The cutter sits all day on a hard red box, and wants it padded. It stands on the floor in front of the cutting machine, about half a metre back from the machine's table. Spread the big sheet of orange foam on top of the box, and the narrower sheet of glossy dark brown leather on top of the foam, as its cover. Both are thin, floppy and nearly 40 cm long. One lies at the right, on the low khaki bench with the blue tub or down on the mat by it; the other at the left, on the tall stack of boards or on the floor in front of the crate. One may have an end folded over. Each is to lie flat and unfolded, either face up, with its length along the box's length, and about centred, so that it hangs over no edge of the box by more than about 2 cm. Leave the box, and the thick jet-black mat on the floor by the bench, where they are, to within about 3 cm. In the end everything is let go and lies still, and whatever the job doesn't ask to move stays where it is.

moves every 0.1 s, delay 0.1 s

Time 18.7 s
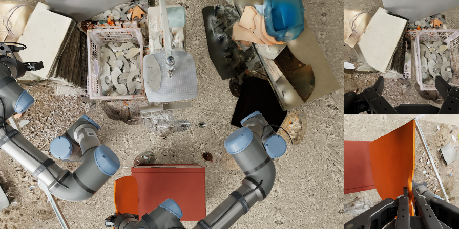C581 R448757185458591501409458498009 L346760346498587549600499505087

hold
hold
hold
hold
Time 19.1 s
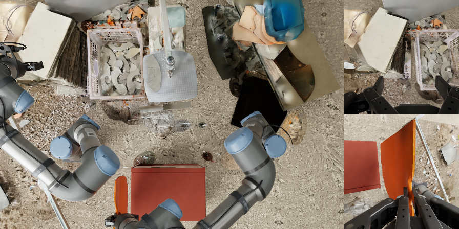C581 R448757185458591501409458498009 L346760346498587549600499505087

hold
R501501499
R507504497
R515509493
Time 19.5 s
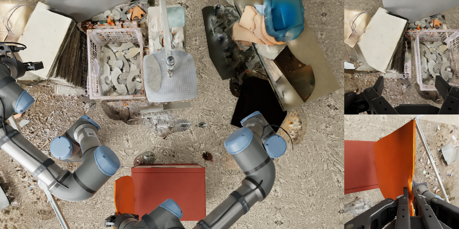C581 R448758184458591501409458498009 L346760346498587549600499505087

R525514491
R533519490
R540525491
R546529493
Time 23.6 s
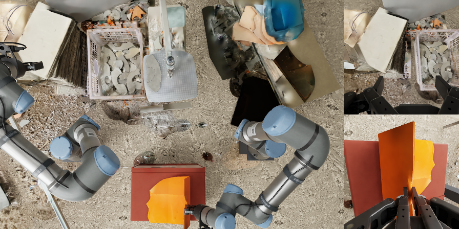C581 R522819178457590499410457500009 L346760346498587549600499505087

R438447489
R434443495
R433442501
R435444508501499499492
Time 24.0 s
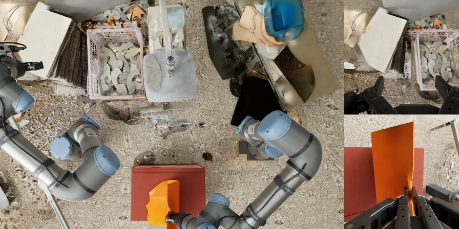C581 R496796175458591499409458499009 L346760346498587549600499505087

R440448513
R447453516
R457461517
R467471515
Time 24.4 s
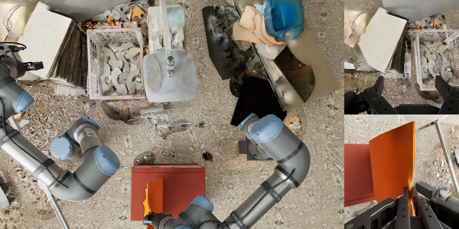C581 R476778180458591500409458498009 L346760346498587549600499505087

R480483510
R491493504
R498499501
hold
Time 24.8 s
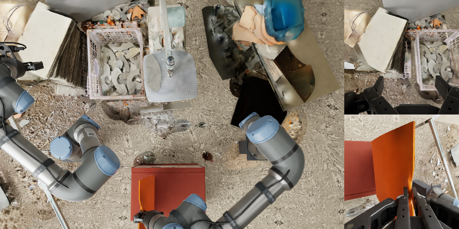C581 R472774183458591500409458498009 L346760346498587549600499505087

hold
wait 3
R498494500
R497489500
R496484501
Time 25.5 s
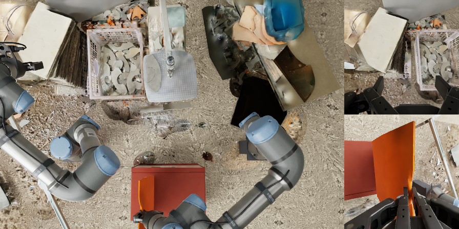C581 R471772183458591500409458498009 L346760346498587549600499505087

R497485501
R497484501
R497484500
R496484501
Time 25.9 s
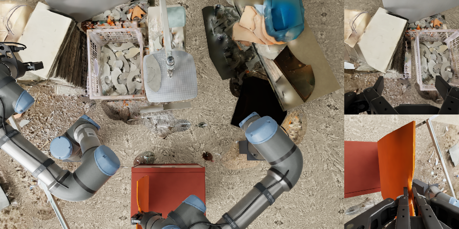C581 R470766183458591500409458498009 L346760346498587549600499505087

R497485501
R492491501
R488495501
R483498502
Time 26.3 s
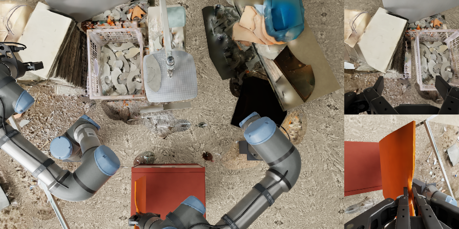C581 R467762184458591500409458498009 L346760346498587549600499505087

R484498502
R484498501
R484498501
R484498502
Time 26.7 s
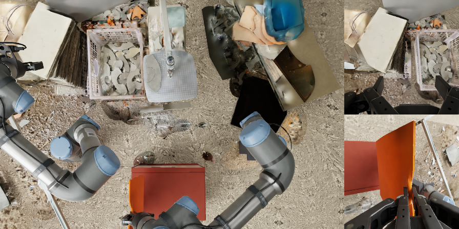C581 R462762184458591500409458498009 L346760346498587549600499505087

R485499502
R486501502
R485502501
R484504502
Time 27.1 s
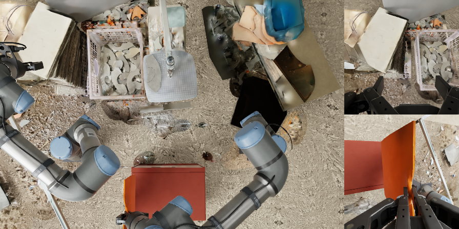C581 R456761185458591500409458498009 L346760346498587549600499505087

R484504502
R485504502
R485503502
R489503501
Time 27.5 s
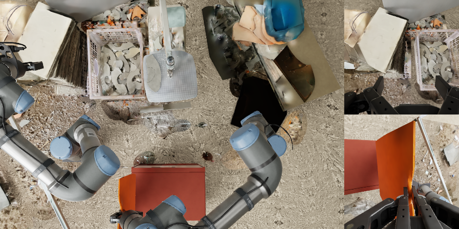C581 R451763186458591500409458498009 L346760346498587549600499505087

R497505501
R505507500
R508508500
R509505500
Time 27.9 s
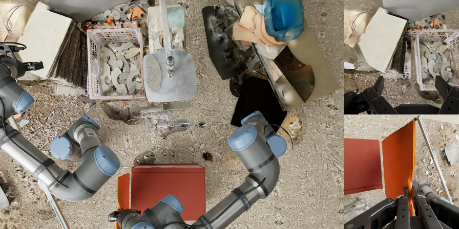C581 R450765186459591500409459498009 L346760346498587549600499505087

R508504500
R507504500
R506503500
R505503500
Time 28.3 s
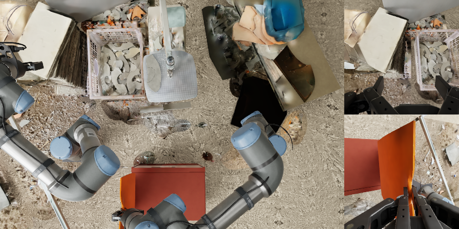C581 R452768186459591500409459498009 L346760346498587549600499505087

R505502500
R505502499
R505501500
R504501500
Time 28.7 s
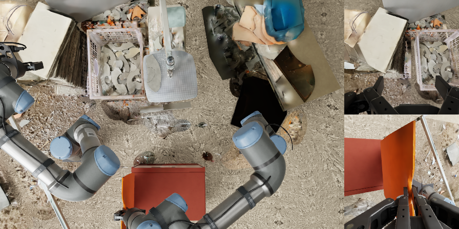C581 R454770186459591500409459498009 L346760346498587549600499505087

R503500500
R503501499
R503500500
R503500500
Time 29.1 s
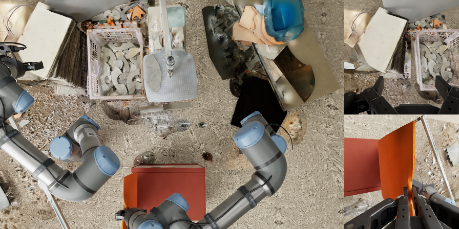C581 R455770186459591500409459498009 L346760346498587549600499505087

R503499500
R503500500
R503500500
R503500500
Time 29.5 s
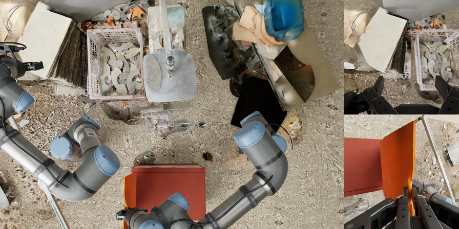C581 R456771187459591500409459498009 L346760346498587549600499505087

R503500499
R503500500
R502500500
R502500500
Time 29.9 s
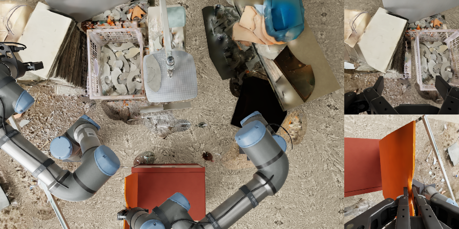C581 R456772186459591500409459498009 L346760346498587549600499505087

R502500500
R502499500
R502498500
R501498499
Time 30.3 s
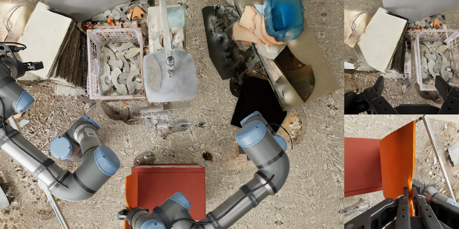C581 R457772187459591500409459498009 L346760346498587549600499505087

R501498499
R500498500
R500498500
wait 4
R504501499
R513505497
R527512495
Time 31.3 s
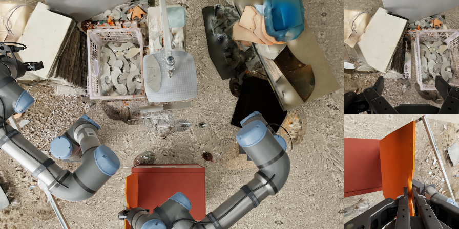C581 R458772186458591500409458498009 L346760346498587549600499505087

R541520494
R552526496
R559531498
R562534502
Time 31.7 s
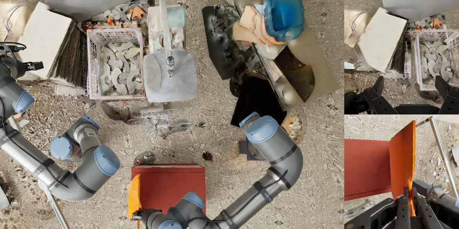C581 R475780184458591500409458498009 L346760346498587549600499505087

R562536506
R559535510
R551532512501501500492
R540527511
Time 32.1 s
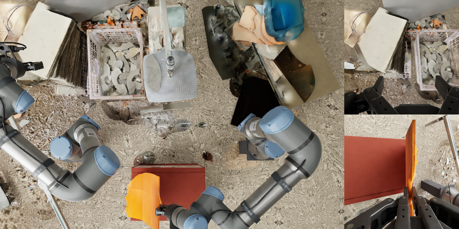C581 R497793187458591500409458498009 L346760346498587549600499505087

R525518508
R511509503
R503503501
hold
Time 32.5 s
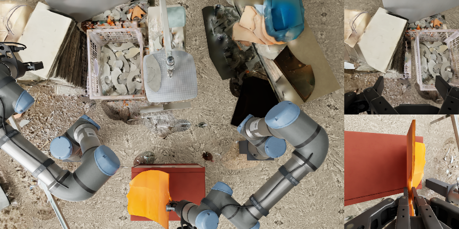C581 R503797189458591501409458499009 L346760346498587549600499505087

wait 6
R505507498
R519524492
R539547488
R557565488
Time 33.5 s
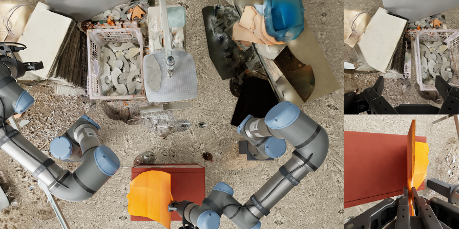C581 R509805186458591501409458499009 L346760346498587549600499505087

R567575494
R570575502
R565567510
R552553514499500500492
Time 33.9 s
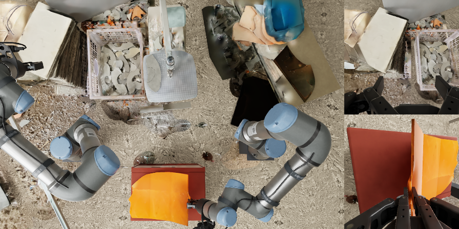C581 R531829185458591501409458499009 L346760346498587549600499505087

R533533512
R514514506
R503502502
hold
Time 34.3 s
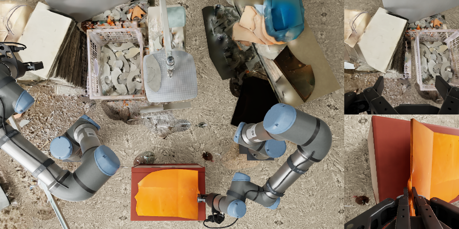C581 R542840189458591500409458499009 L346760346498587549600499505087

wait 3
R502506500
R504512499
R504513499
R504513499
